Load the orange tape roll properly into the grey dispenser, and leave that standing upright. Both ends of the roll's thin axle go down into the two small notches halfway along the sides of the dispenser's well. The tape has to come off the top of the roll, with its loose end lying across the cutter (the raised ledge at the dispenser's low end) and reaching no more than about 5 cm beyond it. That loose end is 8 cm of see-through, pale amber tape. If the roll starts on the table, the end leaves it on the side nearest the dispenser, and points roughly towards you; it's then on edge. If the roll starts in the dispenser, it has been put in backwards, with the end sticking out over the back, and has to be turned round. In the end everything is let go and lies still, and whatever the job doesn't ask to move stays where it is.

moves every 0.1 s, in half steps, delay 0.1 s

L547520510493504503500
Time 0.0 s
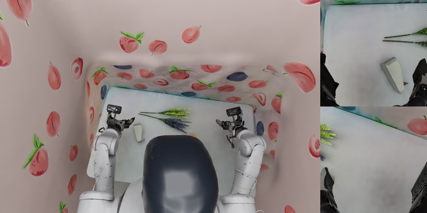C567 R598768351480559578597500525121e592760231 L452764351514559579599498483121e440758230

L594540521488510503500
L623546528486514502500
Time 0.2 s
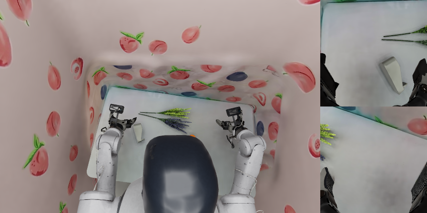C567 R598768351480559578597500525121e592760231 L458767352514562577598499482121e441758232

L619544527486512505500
L621546524485514504500
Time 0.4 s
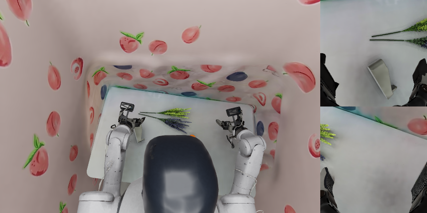C567 R598768351480559578597500525121e592760231 L469772355516567573598500478121e445759237

L621548521485516504500
L593546508475524514500
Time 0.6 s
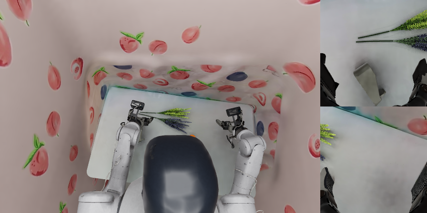C567 R598768351480559578597500525121e592760231 L481777357519571568596500473121e449759243

L566542494465534521500
L537530490464540523500
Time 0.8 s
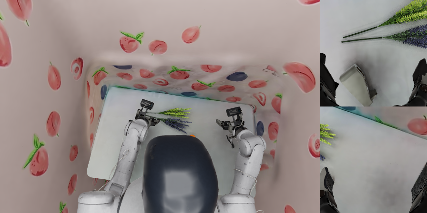C567 R598768351480559578597500525121e592760231 L490783356521580557593502463121e452758250

L519526484464540526500
L504524481463540527500
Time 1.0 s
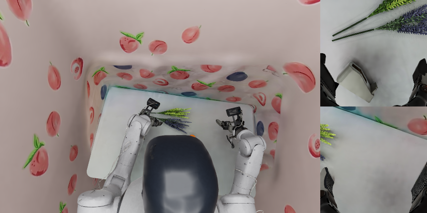C567 R598768351480559578597500525121e592760231 L494787354521588542586503449121e450755260

L490526480463542530500
L456534478462544542500e390354655
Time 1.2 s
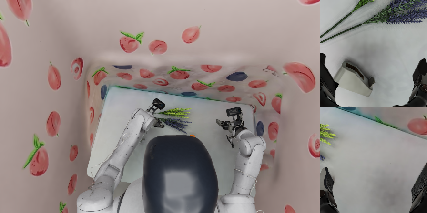C567 R598768351480559578597500525121e592760231 L498789351522594526577500437121e440747273

L447532484464540543500e465364623
L453526490474534546500
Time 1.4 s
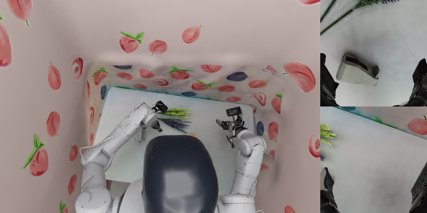C567 R598768351480559578597500525121e592760231 L494793347511599508566499425121e431734287

L454528489481530550500
L456530483481530550500
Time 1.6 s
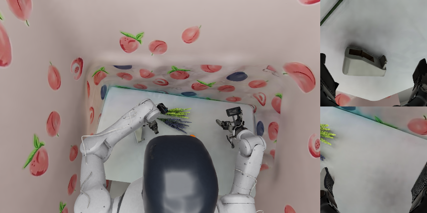C567 R598768351480559578597500525121e592760231 L490797345496600498557501418121e433723296

L448528487482528551500
L444528489482528551500
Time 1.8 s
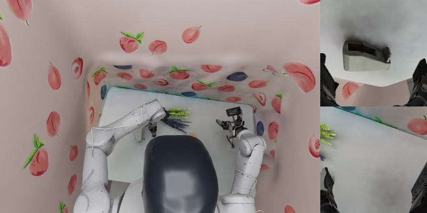C567 R598768351480559578597500525121e592760231 L486800342478597491547503412121e441715301

L444528489482530551500
L465514497492516531500
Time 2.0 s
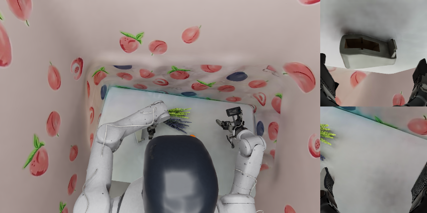C567 R598768351480559578597500525121e592760231 L480804340461591487537503407121e450711304

L485500507500504510500
L495496506
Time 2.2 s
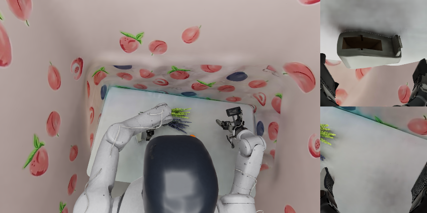C567 R598768351480559578597500525121e592760231 L478805339452587487532504405121e457710304

hold
hold
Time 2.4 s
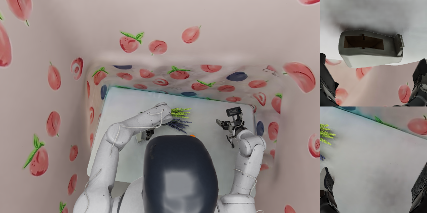C567 R598768351480559578597500525121e592760231 L477805340452587487532504405121e457710304

hold
L500504500503502502500
L498510499505504504500
L502514497504506501500
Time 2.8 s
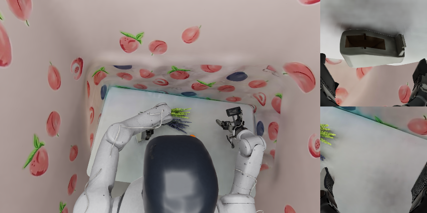C567 R598768351480559578597500525121e592760231 L477805340451587489532506405121e457710304

L504512495503506500500e512482504
L497512493e516478505
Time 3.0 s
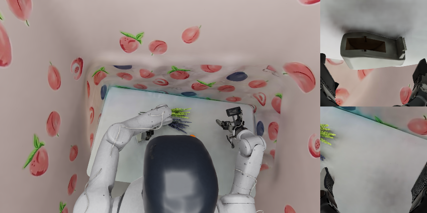C567 R598768351480559578597500525121e592760231 L478807340452587491530507405121e457709304

L490508503
L492510501
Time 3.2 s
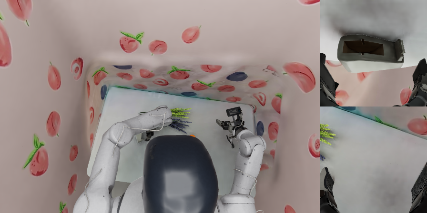C567 R598768351480559578597500525121e592760231 L477808339451587492529507405121e458707304

L494512498
L495514496e513494499
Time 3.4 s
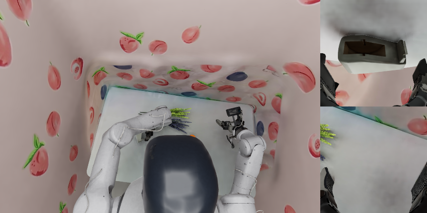C567 R598768351480559578597500525121e592760231 L476808340451587492529508405121e458707304

L492514497e516492499
L490508503
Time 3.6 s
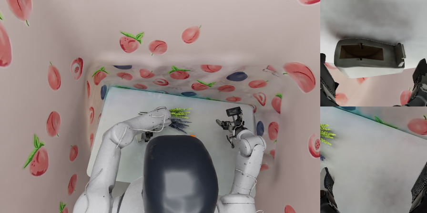C567 R598768351480559578597500525121e592760231 L476810339452587491530507405121e459707304

L492510501
L496512499
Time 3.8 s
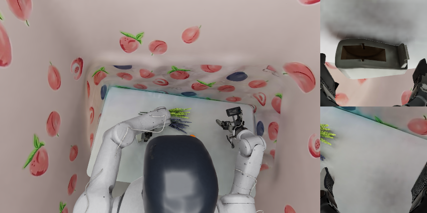C567 R598768351480559578597500525121e592760231 L475811339451587492529508405121e460707304

L494514498
L495514496e513498499
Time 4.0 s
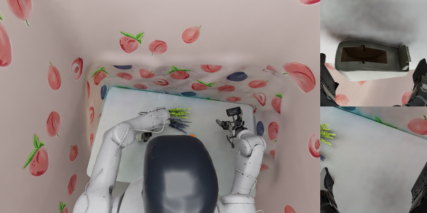C567 R598768351480559578597500525121e592760231 L474812339451587492529508405121e460707304

L494514495e514496498
L493510500
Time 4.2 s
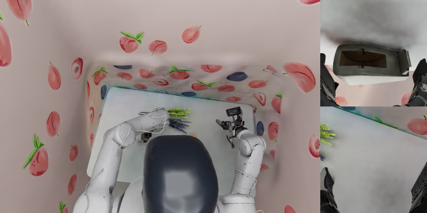C567 R598768351480559578597500525121e592760231 L474814339451587492530507405121e461707304

L493512500
L497512498
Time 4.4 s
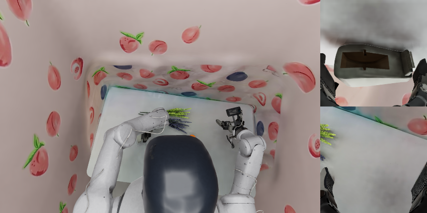C567 R598768351480559578597500525121e592760231 L473814339451587492529508405121e461707304

L497508498
L500500500
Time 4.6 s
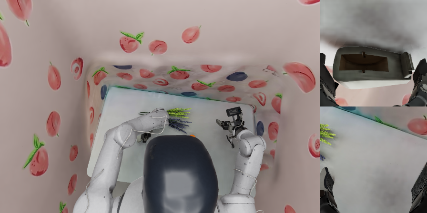C567 R598768351480559578597500525121e592760231 L473815339451587492529508405121e461708304

hold
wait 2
L500500500500500500474
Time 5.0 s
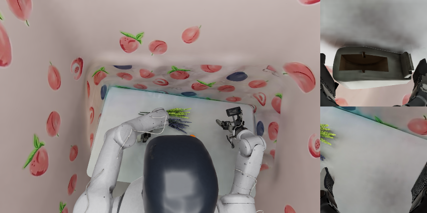C567 R598768351480559578597500525121e592760231 L473815339451587492529508405121e461708304

L500500500500500500474
L500500500500500500475
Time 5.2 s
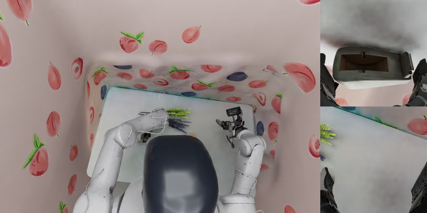C567 R598768351480559578597500525121e592760231 L473815339451587492529508405121e461708304

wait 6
L500492500
L500482500
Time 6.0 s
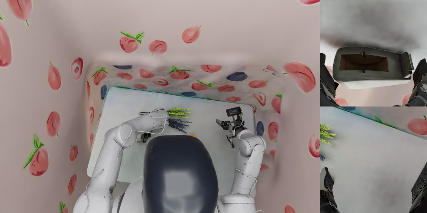C567 R598768351480559578597500525121e592760231 L473815339451587492529508405120e461707304

L510474503510494490476
L518470506520488480478
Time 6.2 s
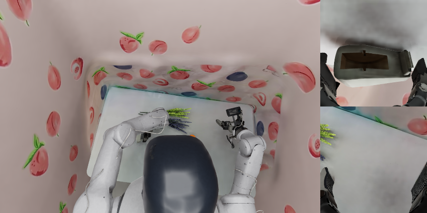C567 R598768351480559578597500525121e592760231 L473813339452588493530509405118e460705305

L525468506522488474478
L530474507522490474480
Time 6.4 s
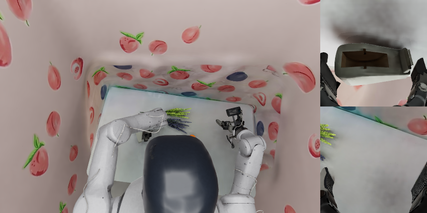C567 R598768351480559578597500525121e592760231 L476810340460592498536513407108e454699307

L535478503522490474495
L536480501522490474500
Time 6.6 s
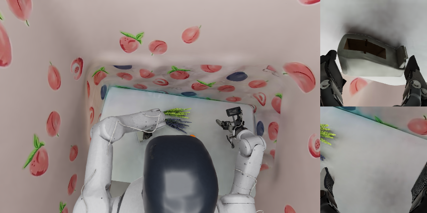C567 R598768351480559578597500525121e592760231 L479808340469595504541517410096e449695307

L500500500500500500500
L500500500500500500500
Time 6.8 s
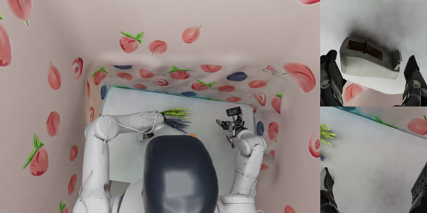C567 R598768351480559578597500525121e592760231 L481807340474596508544519412096e446693308

L511500505507496493500
L504496498
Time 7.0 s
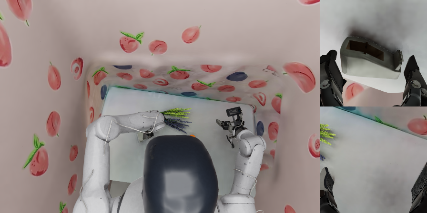C567 R598768351480559578597500525121e592760231 L482807341475596509544520413096e446693308

hold
hold
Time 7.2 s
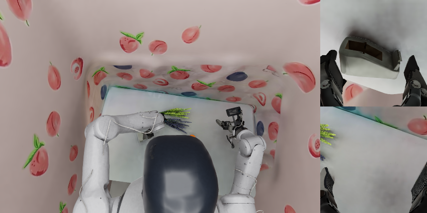C567 R598768351480559578597500525121e592760231 L482807341476597509545520413096e445693308

hold
hold
L499472502498518503479
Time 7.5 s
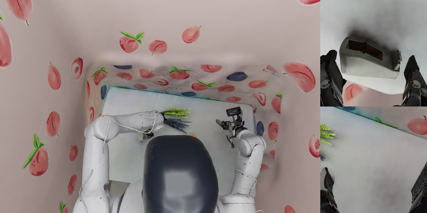C567 R598768351480559578597500525121e592760231 L482807341476597509545520413096e445692308

L496444502494536505479
L494452505493550507487
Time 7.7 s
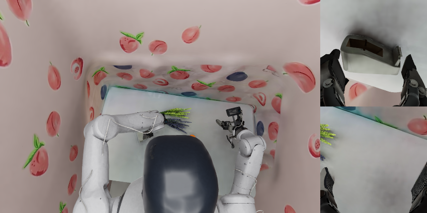C567 R598768351480559578597500525121e592760231 L482803340476597510536518408083e445690308

L489476505491558509500
L487490501489560509500
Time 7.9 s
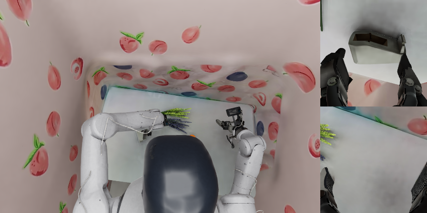C567 R598768351480559578597500525121e592760231 L481799341476596512516516403076e445685308

L489492502489560509500e493492500
L488494503490560510500e488496499
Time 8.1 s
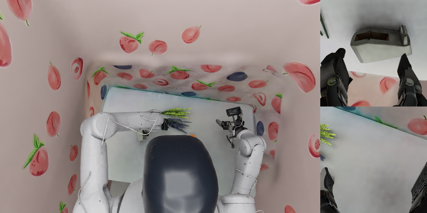C567 R598768351480559578597500525121e592760231 L480798341475596513493512401076e445683308

L490500500487560508500
L488504499487560508500
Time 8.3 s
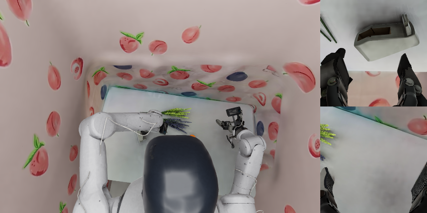C567 R598768351480559578597500525121e592760231 L479798341475596515470507405076e444682308

L485504504490558510500
L484506501490556510500
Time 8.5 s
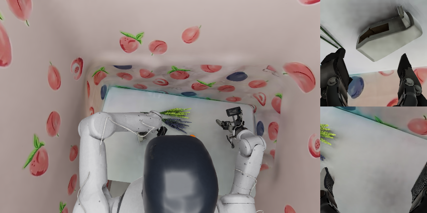C567 R598768351480559578597500525121e592760231 L478798342476596516449502414076e443681307

L487510501489556509500e491500499
L486512499489556509500
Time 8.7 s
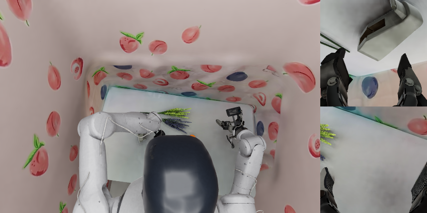C567 R598768351480559578597500525121e592760231 L477798342477596518431497427076e443681307

L486516499490554507500
L485518497487554508500
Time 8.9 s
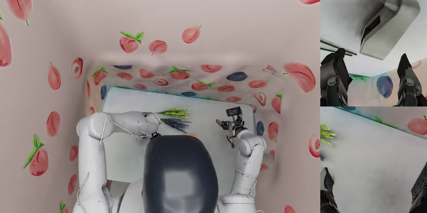C567 R598768351480559578597500525121e592760231 L476800343478596519418492444076e442681307

L485518497489554509500e530476500
L488510499495532506500e532476501
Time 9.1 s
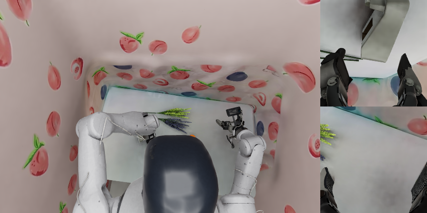C567 R598768351480559578597500525121e592760231 L475802342480596519408488462076e443680307

L490500503499510504500
hold
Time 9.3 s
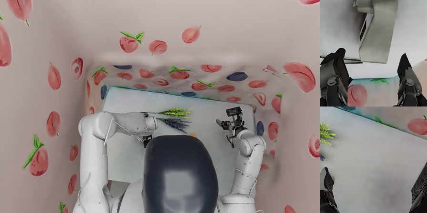C567 R598768351480559578597500525121e592760231 L474802342479596520405486471076e446678307

hold
hold
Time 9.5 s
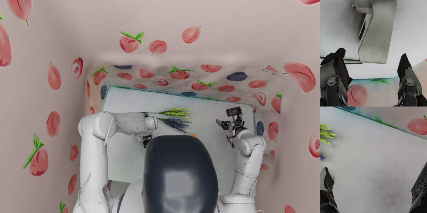C567 R598768351480559578597500525121e592760231 L474802342480596519405486471076e446678307

L496516505
L493530507
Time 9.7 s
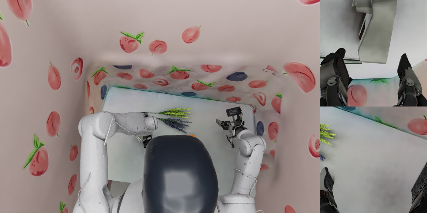C567 R598768351480559578597500525121e592760231 L474803343480596520405486471076e446679307

L493528500
L494524498e526506502
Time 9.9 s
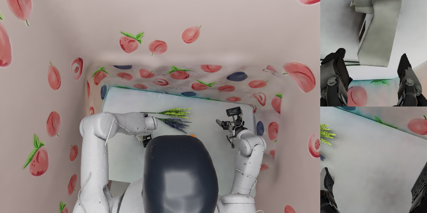C567 R598768351480559578597500525121e592760231 L473805343480596520405486471076e447680308

L496522502e529504501
L491518506
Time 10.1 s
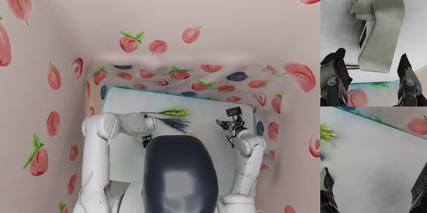C567 R598768351480559578597500525121e592760231 L473808343480596520405486471076e448681308

L495516504
L497516498
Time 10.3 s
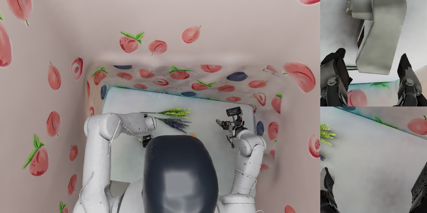C567 R598768351480559578597500525121e592760231 L472809344480596520405486471076e450682308

L498516499
L497516500e517506500
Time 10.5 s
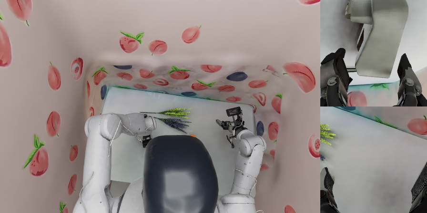C567 R598768351480559578597500525121e592760231 L472810344480596520405486471076e450683308

L498514499e517504500
L496508499
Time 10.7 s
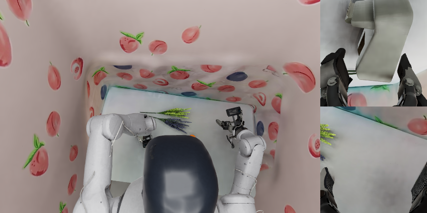C567 R598768351480559578597500525121e592760231 L472812344480596520405486471076e451683308

L498504499500500500460
L500504497499500502460
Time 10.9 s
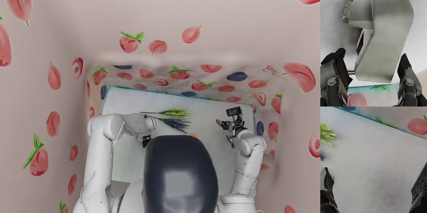C567 R598768351480559578597500525121e592760231 L471812345480596520405486471069e452684308

L500504497499500502463
L498504496500500500470
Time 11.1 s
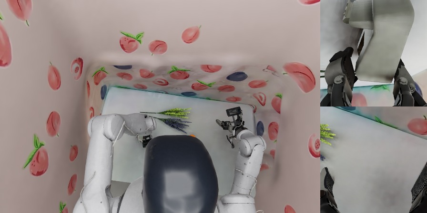C567 R598768351480559578597500525121e592760231 L472812345479596520405486471056e452684308

L498504496498498499470
L498504496498498499470
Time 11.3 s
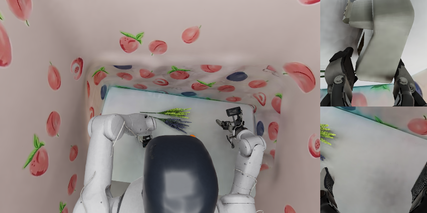C567 R598768351480559578597500525121e592760231 L472812345479596520405486471056e452684308

L498504496
L499504494
